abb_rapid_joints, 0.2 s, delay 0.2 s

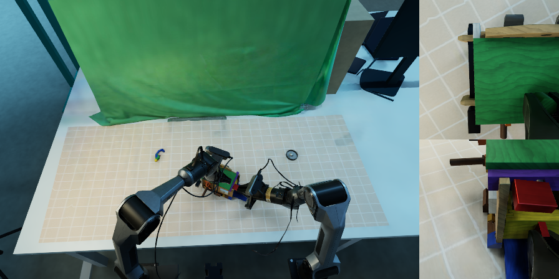R joints 13 112 -31 -58 -54 13, 308 -76 35, 39 78 -48, 89 -45 0, 5. L joints -46 106 -83 6 55 -18, 326 22 109, 24 -13 -96, -45 -89 1, 14. Camera -112 33 1027, 56 0 -83, -2 -100 -2
T_ROB_R: MoveAbsJ [12.6,112.3,-31.5,-58.1,-53.5,13.0], vmax, fine, tool0;
T_ROB_R: g_MoveTo 5.2;
T_ROB_L: MoveAbsJ [-45.8,106.5,-83.2,5.9,55.0,-18.1], vmax, fine, tool0;
T_ROB_L: g_MoveTo 13.8;

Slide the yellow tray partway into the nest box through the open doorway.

T_ROB_R: MoveAbsJ [15.5,113.2,-33.8,-55.5,-51.7,14.8], vmax, fine, tool0;
T_ROB_R: g_MoveTo 0.0;
T_ROB_L: g_MoveTo 0.0;
